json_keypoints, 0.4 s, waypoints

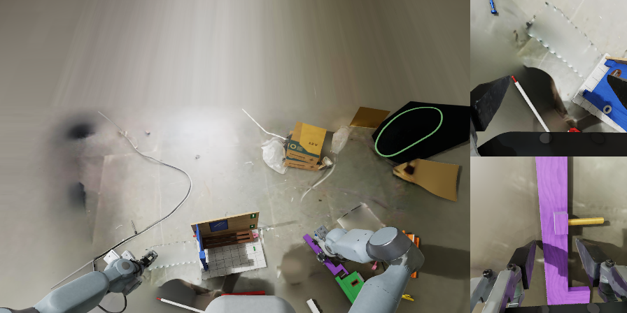R 394 -368 15, 3 -3 -100, 58 -81 4, 46. L 299 378 252, 27 -1 -96, 73 -65 21, 100. Camera 41 14 1564, 50 2 -87, 1 -100 -2
{"right": {"points": [390.4, -363.7, 134.8, 374.6, -340.6, 13.5, 413.2, -394.6, 16.4]}, "left": {"points": [266.0, 379.1, 367.7, 342.7, 339.2, 265.1, 254.5, 417.0, 239.5]}}

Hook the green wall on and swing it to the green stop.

{"right": {"points": [389.9, -361.8, 174.9, 373.7, -338.1, 53.6, 413.0, -393.1, 56.5]}, "left": {"points": [266.2, 378.9, 367.7, 343.2, 338.7, 265.0, 254.3, 417.2, 239.3]}}
